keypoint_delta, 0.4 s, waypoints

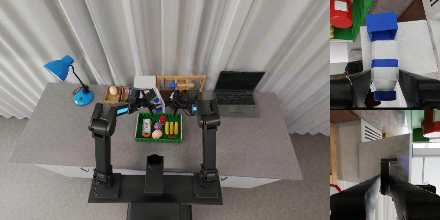R 16 957 611, -89 34 32, -34 0 -94, 14. L -47 925 599, 75 52 40, -40 -13 91, 40. Camera 1094, 0 86 50, 100 0 0

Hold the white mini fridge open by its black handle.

R500501500495500485504500512 L495514494516508460483498532
